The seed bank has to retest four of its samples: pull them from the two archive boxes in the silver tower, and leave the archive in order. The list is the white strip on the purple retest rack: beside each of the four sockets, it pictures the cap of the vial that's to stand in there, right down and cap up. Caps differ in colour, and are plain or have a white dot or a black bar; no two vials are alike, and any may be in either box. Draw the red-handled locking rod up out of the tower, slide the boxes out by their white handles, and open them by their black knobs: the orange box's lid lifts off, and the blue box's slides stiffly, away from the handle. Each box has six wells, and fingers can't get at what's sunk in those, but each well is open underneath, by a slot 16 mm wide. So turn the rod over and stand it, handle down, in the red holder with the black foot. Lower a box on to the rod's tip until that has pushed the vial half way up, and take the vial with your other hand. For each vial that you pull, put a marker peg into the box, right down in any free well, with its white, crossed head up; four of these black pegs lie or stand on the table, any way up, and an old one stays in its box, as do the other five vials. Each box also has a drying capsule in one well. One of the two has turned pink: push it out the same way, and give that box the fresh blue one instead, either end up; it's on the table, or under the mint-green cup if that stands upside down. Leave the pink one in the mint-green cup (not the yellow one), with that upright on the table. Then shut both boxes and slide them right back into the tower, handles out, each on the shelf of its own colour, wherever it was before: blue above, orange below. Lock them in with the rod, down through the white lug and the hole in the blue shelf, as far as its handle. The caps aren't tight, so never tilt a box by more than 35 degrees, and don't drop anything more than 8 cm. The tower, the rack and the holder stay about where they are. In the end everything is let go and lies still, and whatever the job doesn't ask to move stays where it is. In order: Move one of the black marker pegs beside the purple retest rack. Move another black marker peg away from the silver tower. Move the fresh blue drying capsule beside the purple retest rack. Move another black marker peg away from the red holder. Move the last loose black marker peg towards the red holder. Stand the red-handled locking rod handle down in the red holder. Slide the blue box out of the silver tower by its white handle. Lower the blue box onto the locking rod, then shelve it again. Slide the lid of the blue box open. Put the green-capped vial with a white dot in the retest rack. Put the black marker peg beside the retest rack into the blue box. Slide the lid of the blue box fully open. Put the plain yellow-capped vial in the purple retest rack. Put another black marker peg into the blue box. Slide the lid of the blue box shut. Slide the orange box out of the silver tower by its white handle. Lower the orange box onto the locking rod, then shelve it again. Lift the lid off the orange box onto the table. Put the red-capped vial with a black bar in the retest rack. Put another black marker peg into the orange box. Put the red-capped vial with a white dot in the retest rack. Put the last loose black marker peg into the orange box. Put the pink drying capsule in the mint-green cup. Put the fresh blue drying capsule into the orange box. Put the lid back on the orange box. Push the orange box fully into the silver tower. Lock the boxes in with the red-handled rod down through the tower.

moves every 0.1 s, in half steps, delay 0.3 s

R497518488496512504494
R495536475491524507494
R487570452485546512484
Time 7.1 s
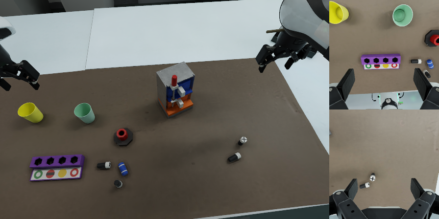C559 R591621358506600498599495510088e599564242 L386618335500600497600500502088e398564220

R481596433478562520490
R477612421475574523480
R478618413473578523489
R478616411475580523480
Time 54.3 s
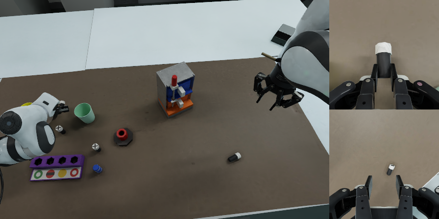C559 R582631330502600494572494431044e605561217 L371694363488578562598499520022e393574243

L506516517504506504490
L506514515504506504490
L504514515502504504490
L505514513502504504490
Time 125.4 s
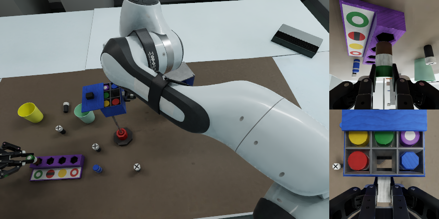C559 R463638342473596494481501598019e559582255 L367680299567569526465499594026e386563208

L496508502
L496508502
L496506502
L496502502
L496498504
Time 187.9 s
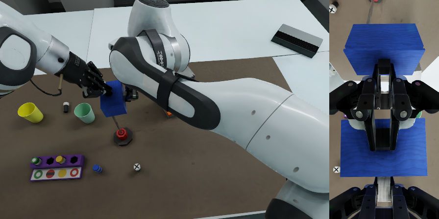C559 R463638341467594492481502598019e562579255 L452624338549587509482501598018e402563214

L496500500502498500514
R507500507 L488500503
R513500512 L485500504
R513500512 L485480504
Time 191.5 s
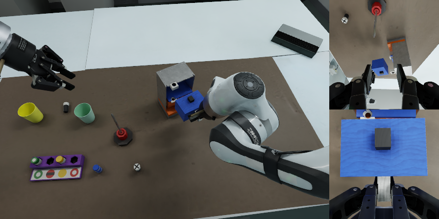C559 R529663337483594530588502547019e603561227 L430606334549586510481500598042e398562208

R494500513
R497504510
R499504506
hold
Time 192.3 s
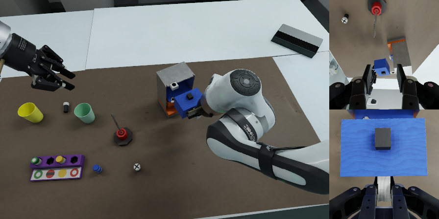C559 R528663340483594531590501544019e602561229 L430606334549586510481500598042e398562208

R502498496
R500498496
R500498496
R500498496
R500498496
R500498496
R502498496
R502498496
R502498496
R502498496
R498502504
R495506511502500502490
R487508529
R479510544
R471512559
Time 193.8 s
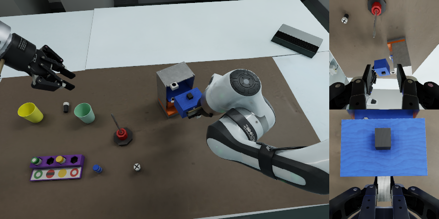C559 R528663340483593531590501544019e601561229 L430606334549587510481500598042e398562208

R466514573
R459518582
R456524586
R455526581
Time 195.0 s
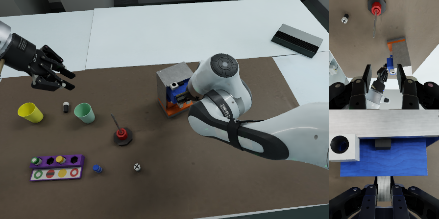C559 R519664359484592535590500543019e589565242 L430606334549587510481500598042e398562208

R488514513494496499511
R489514511494496499511
R491516511494496499500
R493520507494496499500
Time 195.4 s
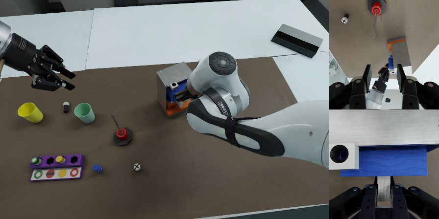C559 R519664360483592535590500543026e588565243 L430606334549587510481500598042e398562208

R493520507
R495516506
R498510502
hold
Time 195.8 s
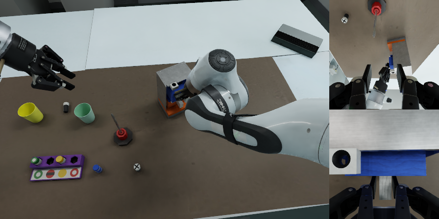C559 R518664361483593533589501545030e587566244 L430606334549586510481500598042e398562208

R502496496
R502494496
R500492502513500508500
R495492506525500513500
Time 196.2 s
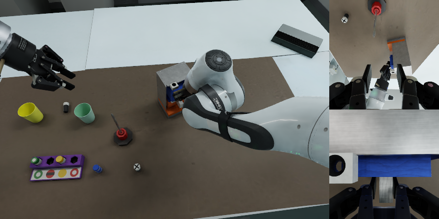C559 R517666362483593532589501545030e585567246 L430606334549586510481500598042e398562208

R490492513536500518508
R493496511542500519509
R495498507537500514508
R494498501527500513500
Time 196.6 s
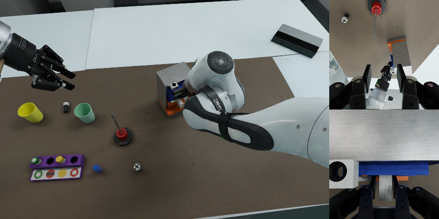C559 R516665365478589540589501545030e585567246 L430606334549586510481500598042e398562208

R492498499515500508500
R490498503509500505500
R487498505508500503500
R485500508506500503500
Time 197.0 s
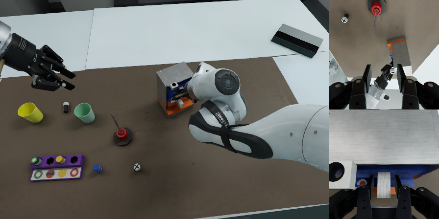C559 R515665368473581552589500545039e585567246 L430606334549586510481500598042e398562208

R487500509506500503500
R487500507
R487502505
R489502505
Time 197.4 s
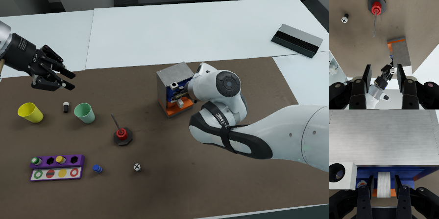C559 R515665369473580553589500546039e585567246 L430606334549586510481500598042e398562208

R490502503
R490502503
R492502501
R494502499
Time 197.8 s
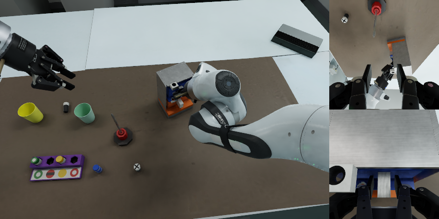C559 R514665369473580553589500546039e585567247 L430606334549586510481500598042e398562208

R496502498
hold
hold
hold
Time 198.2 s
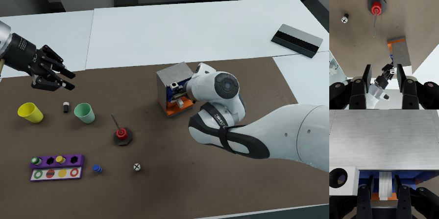C559 R513665370472579555589500546039e584567247 L430606334549586510481500598042e398562208

hold
hold
hold
hold
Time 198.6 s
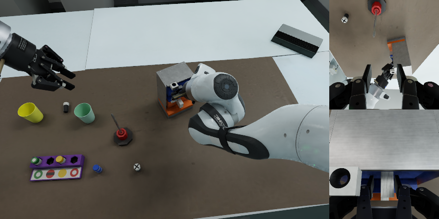C559 R513665370472579555589500546039e584567247 L430606334549586510481500598042e398562208

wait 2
R510496481
R518492464
R531492443
R541490424
R548504413496500502500
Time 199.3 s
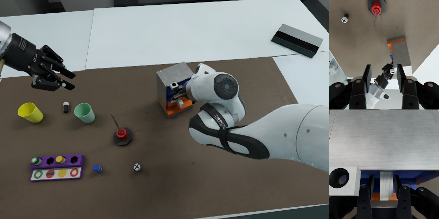C559 R513665369472579555589499546039e585567247 L430606334549586510481500598042e398562208

R551518405
R549558407492500499500
R546594411490500497500
R525600457492500499500
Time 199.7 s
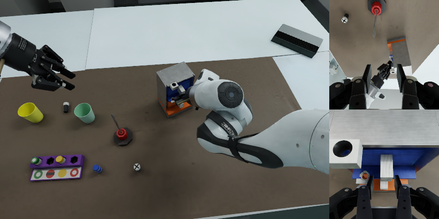C559 R518667361473579555589499546039e588565244 L430606334549586510481500598042e398562208

R504592504494500499500
R485568541
R473554559
R474534551
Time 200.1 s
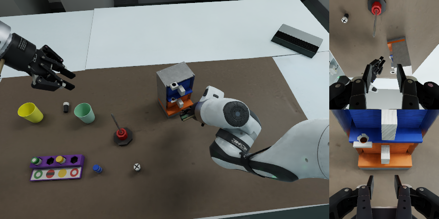C559 R522679351474582551589500546039e589565244 L430606334549586510481500598042e398562208

R479518540
R487508525
R494500517
R497498512
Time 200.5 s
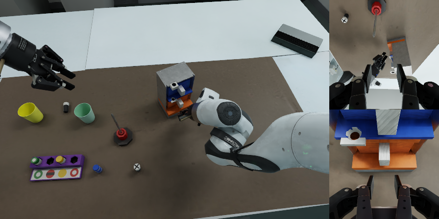C559 R520686357474582551589500545039e585568250 L430606334549586510481500598042e398562208

R497498512
R497500510
R497502508
R498502504
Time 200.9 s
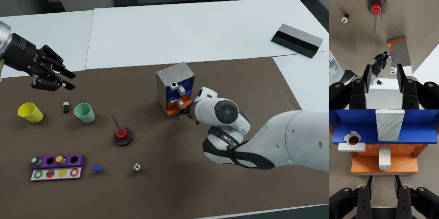C559 R519686358474582551589500545038e584569251 L430606334549586510481500598042e398562208

R498504502
hold
hold
hold
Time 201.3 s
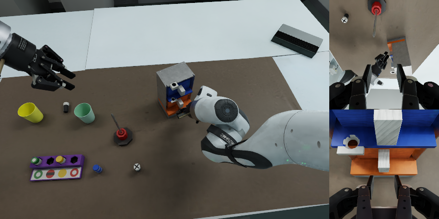C559 R519686359474582551589500546038e583569251 L430606334549586510481500598042e398562208

hold
hold
hold
hold
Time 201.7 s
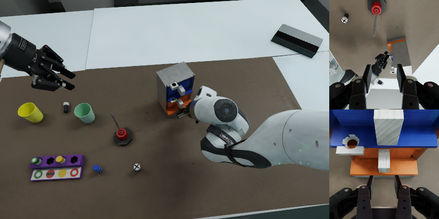C559 R519686359474582551589500546038e583569252 L430606334549586510481500598042e398562208

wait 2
R497500512500502500495
R491502523500502500495
R484504534500500500494
R477510544
R477514546
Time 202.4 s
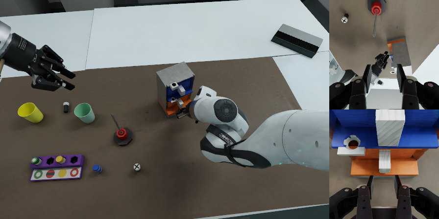C559 R518686360474582551589500545034e582570252 L430606334549586510481500598042e398562208

R479516544
R488512533
R494508519
R499504510
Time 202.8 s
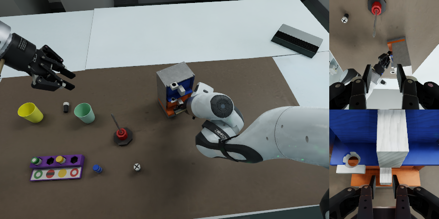C559 R515686365473581552589501546032e581571255 L430606334549586510481500598042e398562208

R504502502
R504502500
R506502501
R504500500
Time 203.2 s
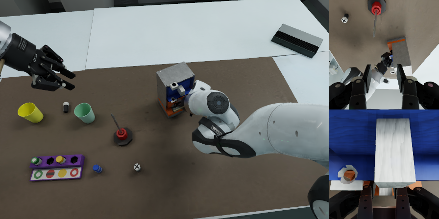C559 R514687368473581552589500546032e579573258 L430606334549586510481500598042e398562208

hold
R502498498500502500468
R500500498500502500468
R500500498500502500469
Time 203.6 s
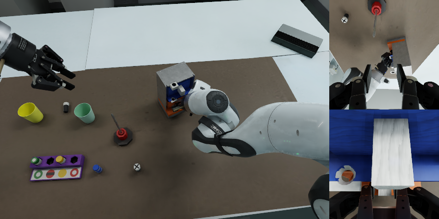C559 R514688368474582551589500546032e580573258 L430606334549586510481500598042e398562208

R500500498500502500481
R500500498500502500481
R500500498500502500481
hold
